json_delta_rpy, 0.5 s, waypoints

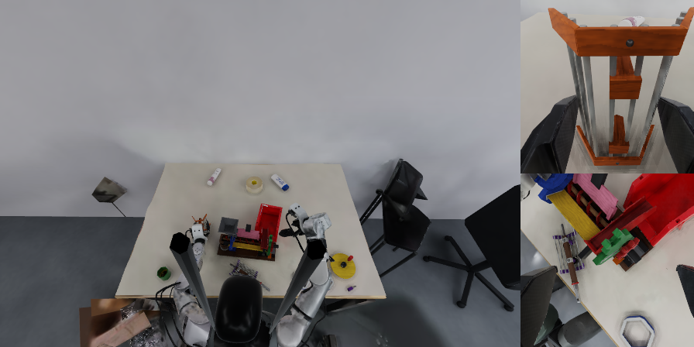R 348 -142 263, 17 60 -78, 68 -64 -35, 82. L 457 280 62, 96 20 -18, 20 -98 -1, 57. Camera -49 -47 1061, 65 3 -76, 6 -100 1

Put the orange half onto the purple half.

{"right": {"position": {"x": 0.0, "y": -0.3, "z": -0.1}, "rotation": {"roll": 0.0, "pitch": 0.0, "yaw": -0.1}}, "left": {"position": {"x": 0.6, "y": -2.0, "z": 18.8}, "rotation": {"roll": -0.2, "pitch": 0.1, "yaw": -0.3}, "grip": 0.20}}
